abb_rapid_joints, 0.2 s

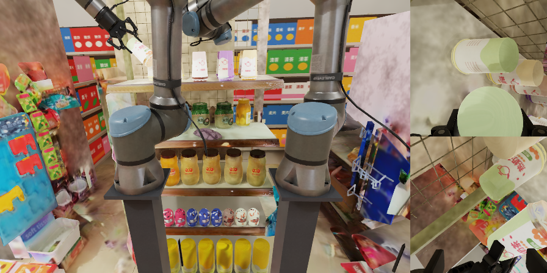R joints -37 -94 -104 -2 105 121, 466 250 215, 36 87 -35, -65 -4 -76, 87. L joints -35 -83 -88 -120 53 36, 446 368 158, 36 -58 -73, 30 -67 68, 61. Camera -565 2 112, 93 6 -36, 5 -100 -3
T_ROB_R: MoveAbsJ [-37.4,-94.4,-103.7,-1.5,104.9,120.6], vmax, fine, tool0;
T_ROB_R: g_MoveTo 86.9;
T_ROB_L: MoveAbsJ [-35.1,-82.6,-88.2,-119.8,52.6,36.3], vmax, fine, tool0;
T_ROB_L: g_MoveTo 60.8;

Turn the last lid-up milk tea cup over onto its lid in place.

T_ROB_R: MoveAbsJ [-38.0,-93.6,-104.4,-1.8,105.4,120.4], vmax, fine, tool0;
T_ROB_R: g_MoveTo 87.6;
T_ROB_L: MoveAbsJ [-37.7,-77.1,-93.4,-109.7,56.4,34.9], vmax, fine, tool0;
T_ROB_L: g_MoveTo 20.6;
